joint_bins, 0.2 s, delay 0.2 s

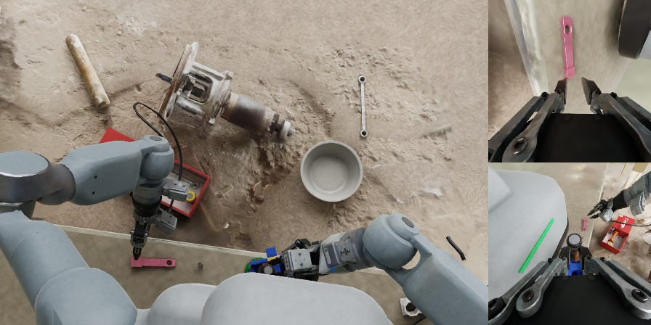R joints -64 39 -15 119 -3 -12 -59, 130 -2 342, -26 70 -67, 94 33 -2, 17. L joints 18 -47 75 -72 -6 33 74, 135 314 151, -66 13 -73, -75 -6 66, 27. Camera 100 44 1551, 21 3 -98, 14 -99 0

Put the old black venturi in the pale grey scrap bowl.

143 132 131 117 123 107 122 0 128 128 128 129 128 128 128 69
